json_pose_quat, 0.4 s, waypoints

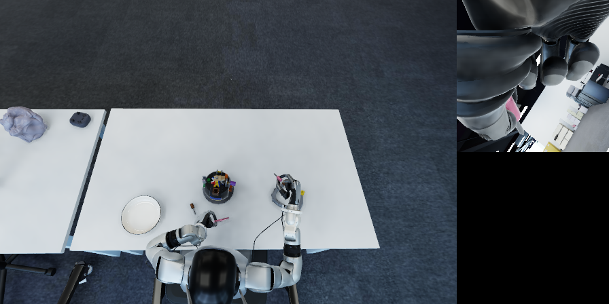R 352 -217 273, 50 84 19, 66 -52 54, 12, tips -41 80 126, -39 105 126, -32 75 77, -47 78 73, -57 81 60. L 212 25 46, 8 -79 -61, 89 33 -31, 8, tips 15 85 128, 12 106 127, 14 81 76, 29 84 75, 42 84 66. Camera -6 -28 1121, 48 2 -88, 8 -100 2
{"right": {"position": [0.352, -0.217, 0.273], "rotation": [0.173, -0.440, -0.460, -0.752], "gripper": 0.012, "thumb": [-0.041, 0.080, 0.126], "index": [-0.039, 0.105, 0.126], "middle": [-0.032, 0.075, 0.077], "ring": [-0.047, 0.078, 0.073], "little": [-0.057, 0.081, 0.060]}, "left": {"position": [0.212, 0.025, 0.046], "rotation": [0.261, 0.460, 0.771, -0.354], "gripper": 0.008, "thumb": [0.015, 0.085, 0.128], "index": [0.012, 0.106, 0.127], "middle": [0.014, 0.081, 0.076], "ring": [0.029, 0.084, 0.075], "little": [0.042, 0.084, 0.066]}}

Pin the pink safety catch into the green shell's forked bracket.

{"right": {"rotation": [0.173, -0.439, -0.460, -0.752], "gripper": 0.000, "thumb": [-0.041, 0.079, 0.126]}, "left": {"position": [0.213, 0.025, 0.050], "rotation": [0.265, 0.461, 0.767, -0.359], "gripper": 0.000, "thumb": [0.015, 0.084, 0.128]}}
